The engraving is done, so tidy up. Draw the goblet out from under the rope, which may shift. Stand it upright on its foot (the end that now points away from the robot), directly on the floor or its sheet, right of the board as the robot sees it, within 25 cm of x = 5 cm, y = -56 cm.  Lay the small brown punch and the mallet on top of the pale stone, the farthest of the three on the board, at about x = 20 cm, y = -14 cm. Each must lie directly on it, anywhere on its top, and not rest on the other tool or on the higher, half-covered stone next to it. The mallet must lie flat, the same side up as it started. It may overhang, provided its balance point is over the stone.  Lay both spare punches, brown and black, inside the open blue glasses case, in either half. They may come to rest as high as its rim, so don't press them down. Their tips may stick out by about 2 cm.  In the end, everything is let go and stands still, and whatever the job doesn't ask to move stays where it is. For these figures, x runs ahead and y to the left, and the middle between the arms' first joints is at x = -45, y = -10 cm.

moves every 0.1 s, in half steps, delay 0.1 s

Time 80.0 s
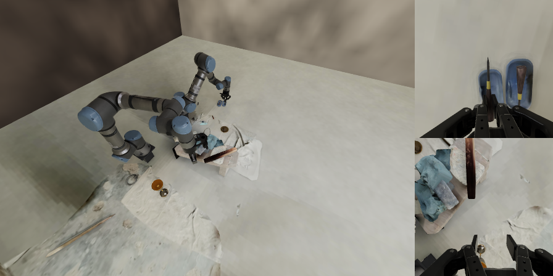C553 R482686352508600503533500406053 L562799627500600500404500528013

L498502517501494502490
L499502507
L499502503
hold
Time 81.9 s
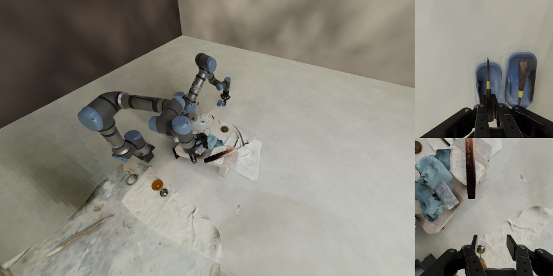C553 R482686352508600503533500406053 L561804630499600500403499524013

L500508500
L500508500
L500508500
L500508500
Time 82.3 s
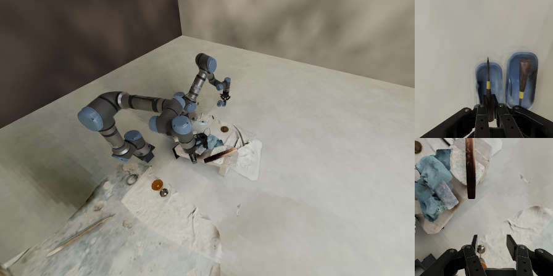C553 R482686352508600503533500406053 L561804630499600500403499524013

L500508500
L500508500
L500508500
L500506500
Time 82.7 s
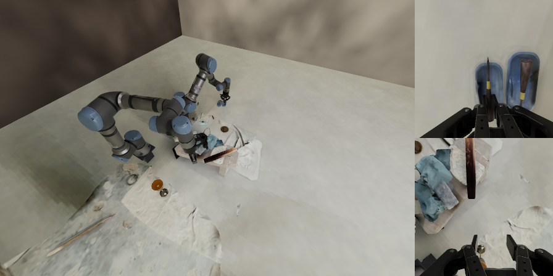C553 R482686352508600503533500406053 L561805630499600500403499524013

hold
hold
hold
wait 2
L500500500499500498518
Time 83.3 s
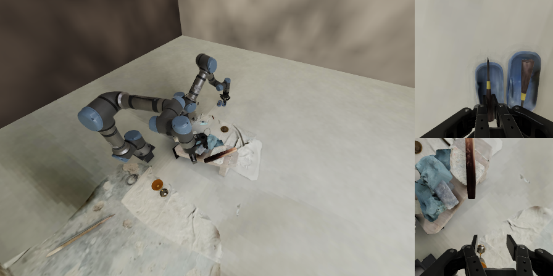C553 R482686352508600503533500406053 L561806630500600500403499524013

L500500500499500498518
L500500500499500498518
L500500500500500500518
L500500500500500500512
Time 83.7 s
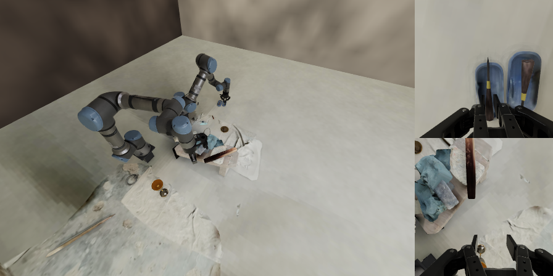C553 R482686352508600503533500406053 L561806630500600500403500524025

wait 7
L498468496
L496436493
L488418477500500500507
L479410464500500500507
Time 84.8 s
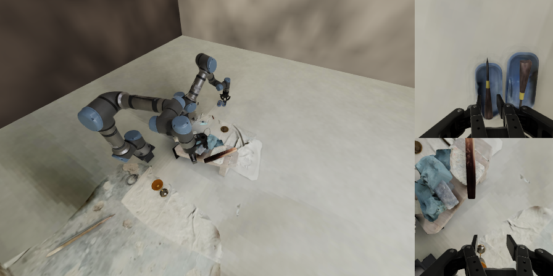C553 R482686352508600503533500406053 L561804630500600500403500524030

L480430465500500500507
L484452474500500500507
L492472484
L495484491
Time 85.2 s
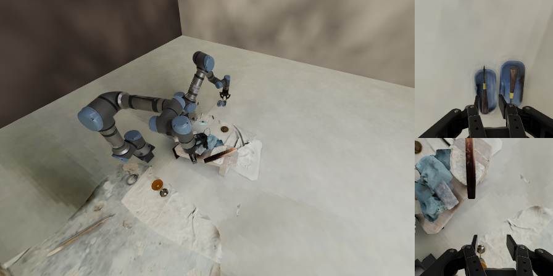C553 R482686352508600503533500406053 L559795626500600500403500524037

L498492496
L499494498
L500496500
L500496500
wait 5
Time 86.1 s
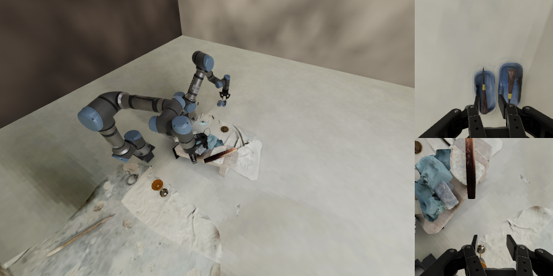C553 R482686352508600503533500406053 L558794625500600500403500524037

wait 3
L499504489500498500500
L489512458500492500500
L475524414500484500500
L454536361500474500500
L430544315500464500500
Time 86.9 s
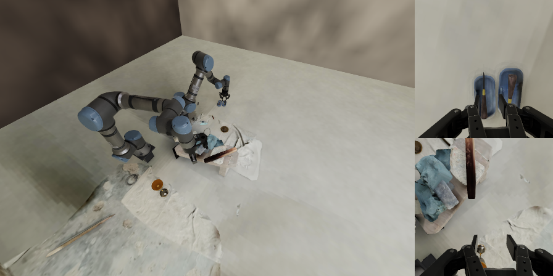C553 R482686352508600503533500406053 L557795621500600500402500521037

L403548280500456500500
L418536322500464500500
L398534310500460500500
L381528307500460500500
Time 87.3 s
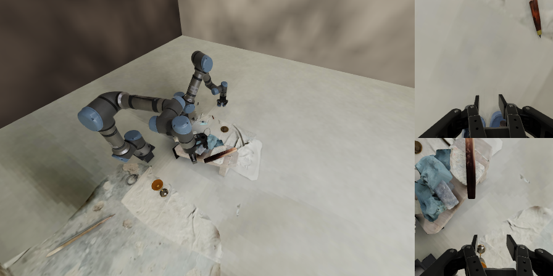C553 R482686352508600503533500406053 L548800598500600500400500506037

L364524300500456500500
L356520307500456500500
L365512333502462499500
L393508373502470499500
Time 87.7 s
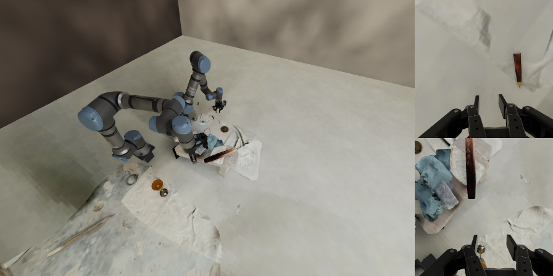C553 R482686352508600503533500406053 L531804572499600500401499486037

L428504418502480499500
L457502452500488500500
L476500476
L490500489
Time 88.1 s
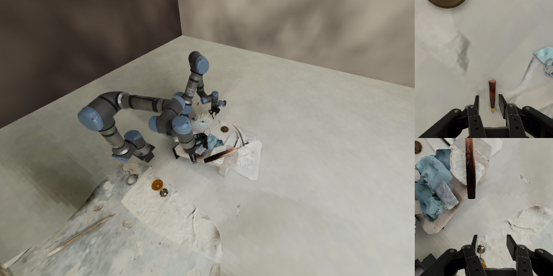C553 R482686352508600503533500406053 L522804562500600500402500478037

L495500496
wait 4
L500504500
L500510500
L497514499
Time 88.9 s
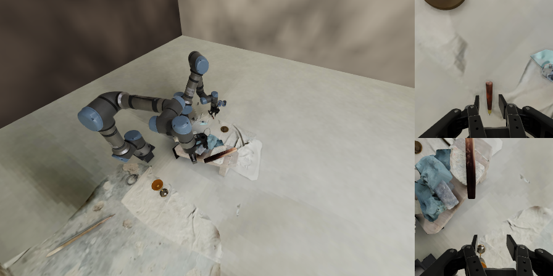C553 R482686352508600503533500406053 L522804562500600500403500477037

L496518500
L496518500
L496516500
L497516499
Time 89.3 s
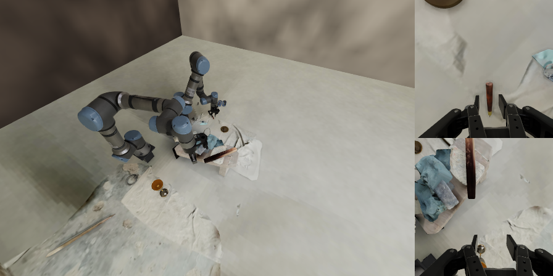C553 R482686352508600503533500406053 L521806562500600500403500477037

L498514501
L498514501
L498512501
L498512501
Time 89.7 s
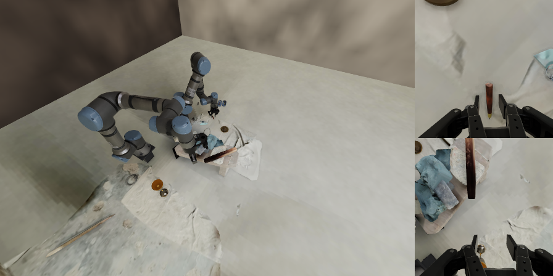C553 R482686352508600503533500406053 L521807562500600500403500477037

L498510501
L498508501
L498508501
L500508500
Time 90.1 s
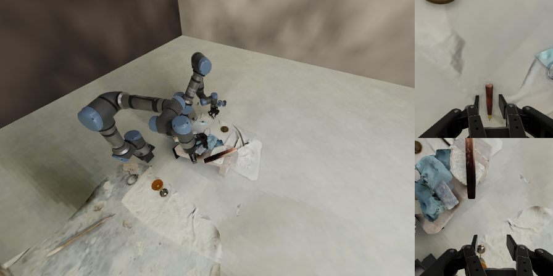C553 R482686352508600503533500406053 L521808562500600500403500477037

L500510500
L500510500
L500510500
L500510500
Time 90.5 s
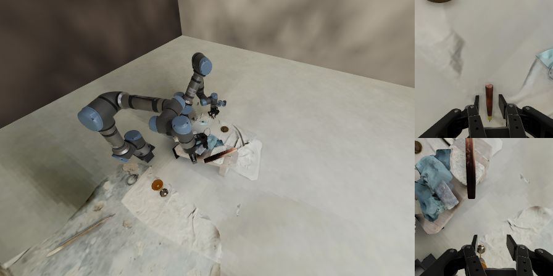C553 R482686352508600503533500406053 L521809562500600500403500477037

L500510500
L500508500
L500506500
L500504500
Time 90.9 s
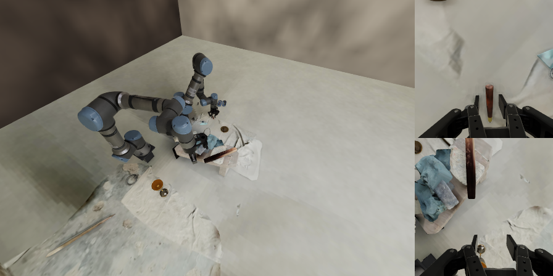C553 R482686352508600503533500406053 L521810562500600500403500477037

hold
hold
hold
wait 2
L500500500500500500463
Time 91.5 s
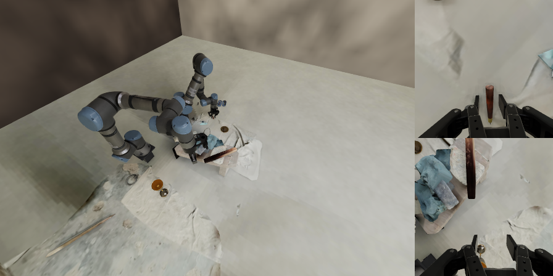C553 R482686352508600503533500406053 L521811562500600500403500477037

L500500500500500500463
L500500500500500500463
hold
L500500500500500500476
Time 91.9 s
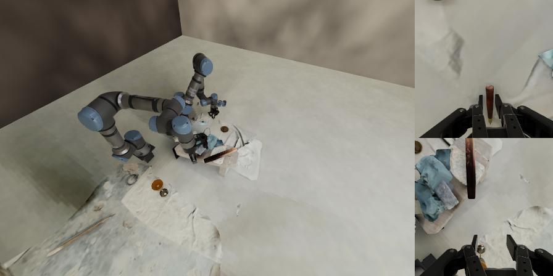C553 R482686352508600503533500406053 L521811562500600500403500477018

L497500499500500500490
L497500499500500500490
L497500499500500500490
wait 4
L502464499
L501430497500502500490
L505384484500514500490
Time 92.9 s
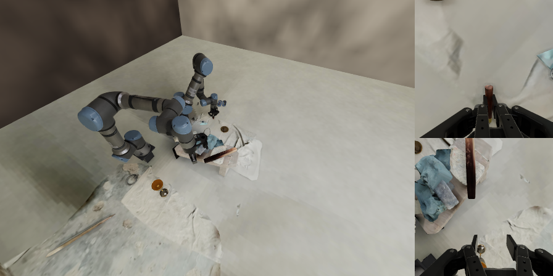C553 R482686352508600503533500406053 L521810562500600500403500477011

L508352471502524499490
L509332457502532499490
L510364463502528499490
L509360457502530499490
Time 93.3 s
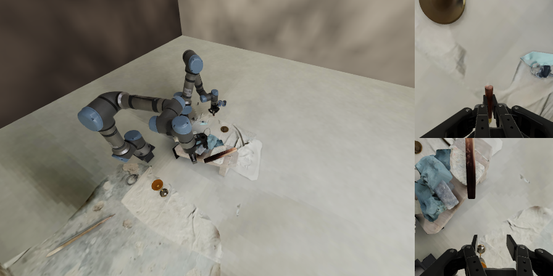C553 R482686352508600503533500406053 L522792558500600500401500487011

L512356446502532499490
L516342435502536499490
L520332422501538497490
L517368437501530497490
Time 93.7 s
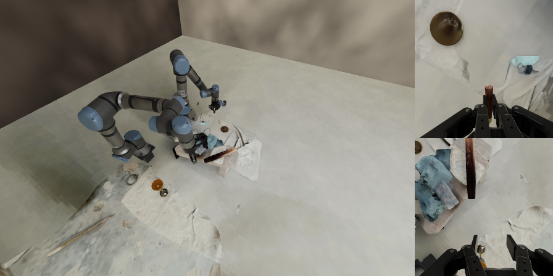C553 R482686352508600503533500406053 L523775551500600500400500500011

L517366430501532497490
L521364424502532499490
L525354410502536499490
L530346398502538499490
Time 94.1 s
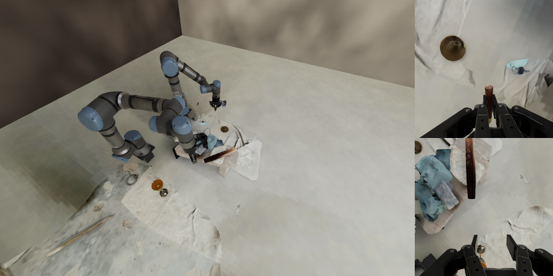C553 R482686352508600503533500406053 L525761544500600501401500512011

L525380419502530499490
L527378414502532499490
L530378407502532499490
L537368395502536499490
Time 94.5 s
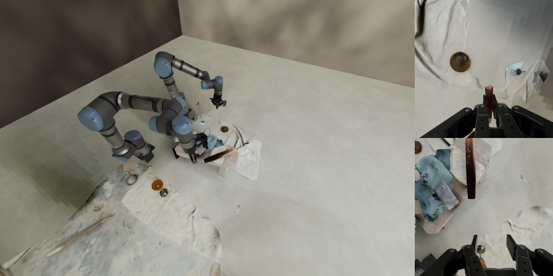C553 R482686352508600503533500406053 L529743532501600501404500528011

L543360383501538497490
L532390406499530498490
L535390403500532500490
L538390396500534500490
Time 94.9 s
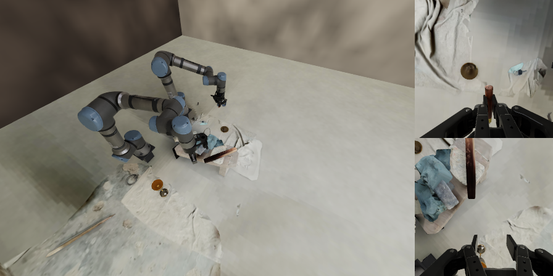C553 R482686352508600503533500406053 L533730521501600501408501540011

L545382384500536500490
L550374372502540499490
L539402398502530499490
L540400395502532499490
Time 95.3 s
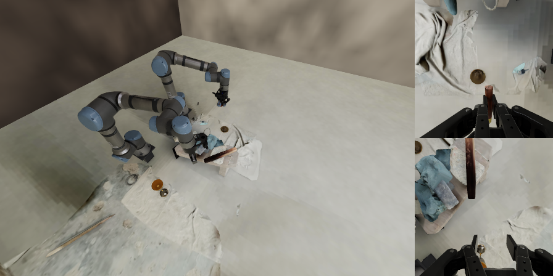C553 R482686352508600503533500406053 L539717508502600501415501553011

L543398392502532499490
L550390379502536499490
L555384367502538499490
L543410396500530500490
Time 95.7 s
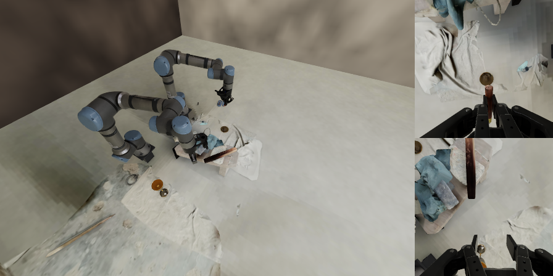C553 R482686352508600503533500406053 L544704495502600502423501564011

L544408391500532500490
L547406387500532500490
L554396375502536499490
L552398376501536497490
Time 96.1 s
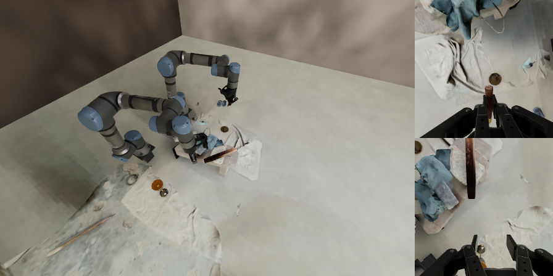C553 R482686352508600503533500406053 L551691480502600502434500575011

L551404381501534497490
L536430413502526499490
L524454442500516500490
L512474467500510500490
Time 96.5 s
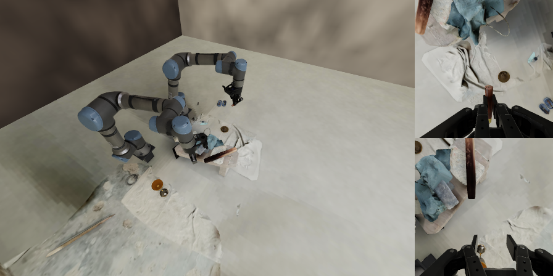C553 R482686352508600503533500406053 L556682468503600502443501582011

L505486484
L503494492
L500496496
hold
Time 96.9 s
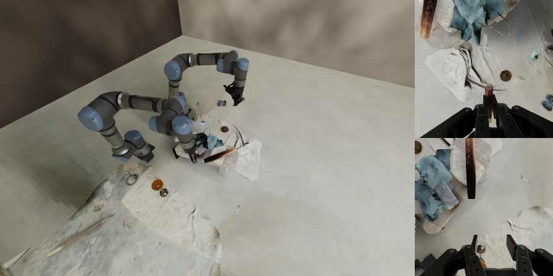C553 R482686352508600503533500406053 L557680465503600502446500584011

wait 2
L496518466500502500490
L483572385500510500490
L451648277500520500490
L453638294500520500490
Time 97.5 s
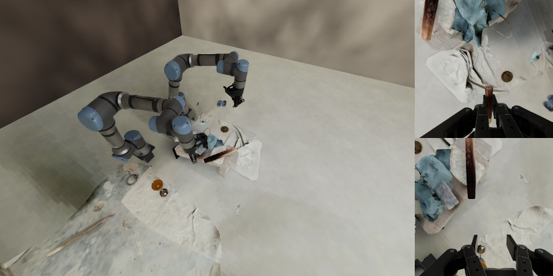C553 R482686352508600503533500406053 L557682460503600501447501585011

L458614337500516500490
L416656284502522499490
L429624334502516499490
L373680266502524499490
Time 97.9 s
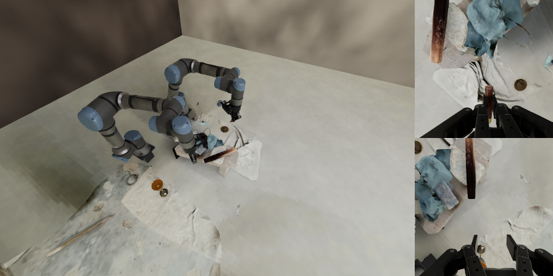C553 R482686352508600503533500406053 L550699435504600501454501589011

L394644319502518499490
L357670295500522500490
L388628351500516500490
L392616371500514500490
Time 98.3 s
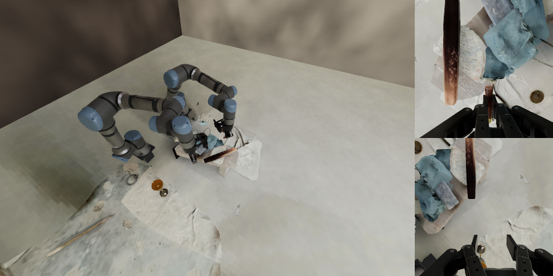C553 R482686352508600503533500406053 L537717411504600501462500593011

L424580416500510500490
L450552447
L472530472
L486516487
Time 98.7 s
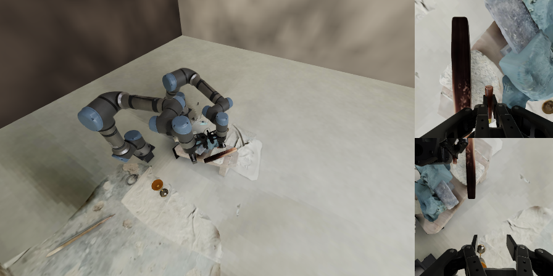C553 R482686352508600503533500406053 L526729398504600501467500594011

L495508494
L499504498
hold
hold
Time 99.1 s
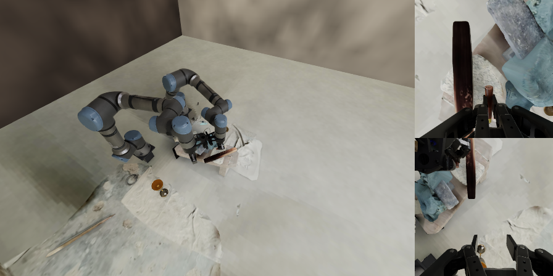C553 R482686352508600503533500406053 L525730397504600501468500595011

L504498503
L502498504
L502498504
L502498504
L502498504
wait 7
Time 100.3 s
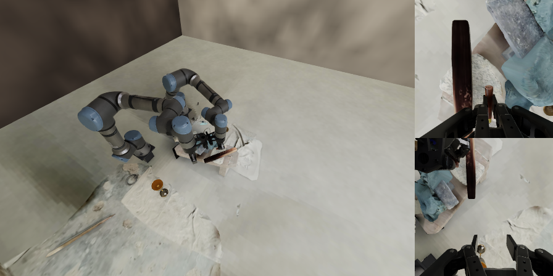C553 R482686352508600503533500406053 L525730398504600501467500595011

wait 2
L499506498
L499510498
L497512499
L497516499
L497516499
L497516499
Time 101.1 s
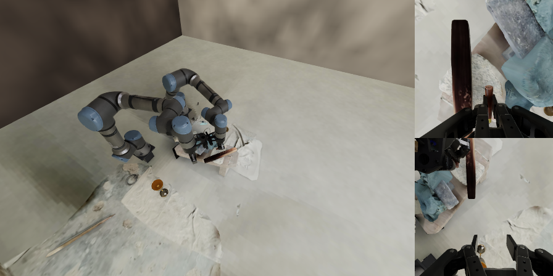C553 R482686352508600503533500406053 L525731398504600501467500595011

L497514499
L497514499
L497514499
L497514499
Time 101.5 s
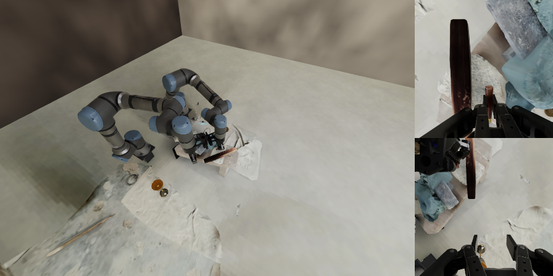C553 R482686352508600503533500406053 L525732398504600501467500595011

L497514499
L499512498
L499512498
L499514498
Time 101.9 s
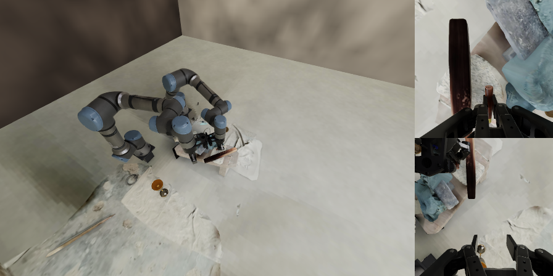C553 R482686352508600503533500406053 L525733398504600501467501595011

L497514499
L497514499
L497514499
L497514499
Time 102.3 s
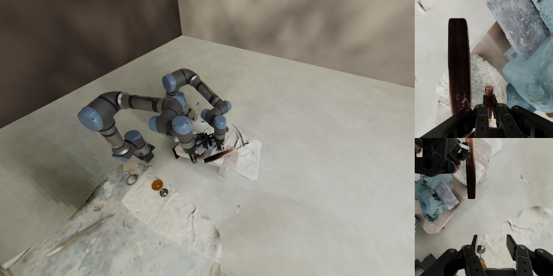C553 R482686352508600503533500406053 L525733398504600501467501595011

L497512499
L499512498
L499510498
L499508498
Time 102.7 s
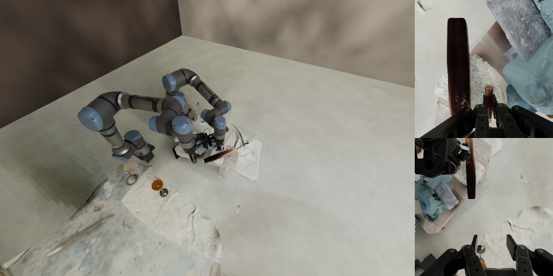C553 R482686352508600503533500406053 L524734398504600501467501595011

L500508500
L500506500
L500506500
L500504500
L500504500
L500504500
L500504500
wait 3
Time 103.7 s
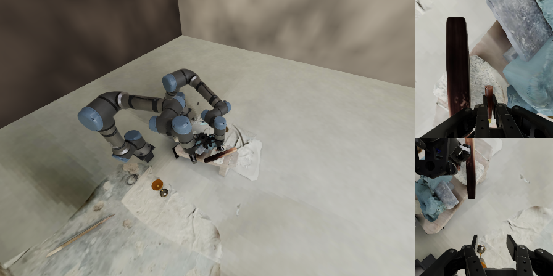C553 R482686352508600503533500406053 L524735398504600501467500595011

hold
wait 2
L500500500500500500514
L500500500500500500514
L500500500500500500514
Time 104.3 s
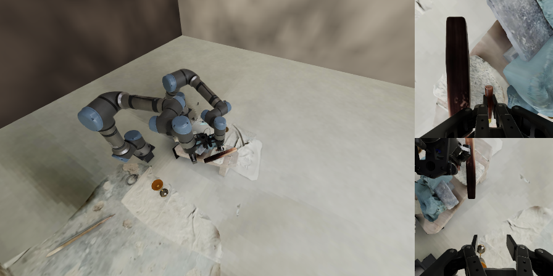C553 R482686352508600503533500406053 L524735398504600501467500595011

L500500500500500500514
L500500500500500500508
hold
hold
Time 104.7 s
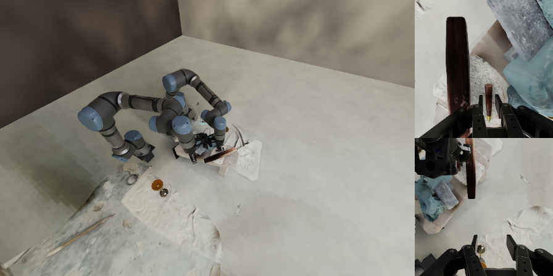C553 R482686352508600503533500406053 L524735398504600501467500595025

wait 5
L501466502
L505434504
L520396521
L538364539
L546362548499500498540
L549370551500500500540
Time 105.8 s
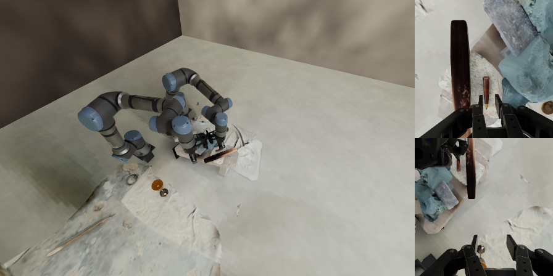C553 R482686352508600503533500406053 L526726400504600501467500595025

L537404540500500500540
L526434527500500500540
L513460516499500498530
L506476508499500498516
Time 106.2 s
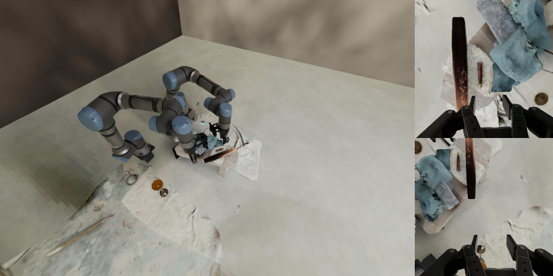C553 R482686352508600503533500406053 L531714405504600502467500595058

L503486505
L502490504
L501492502
L501492502
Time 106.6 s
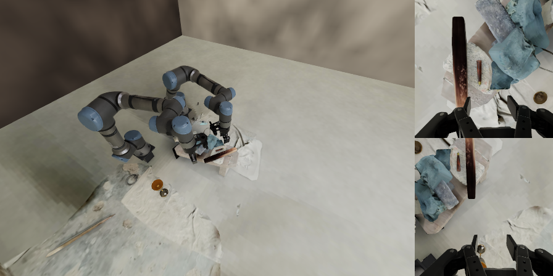C553 R482686352508600503533500406053 L532712405504600502467500595067

L501494502
L501494502
L501494502
L501494502
L501494502
L500494500
L500496500
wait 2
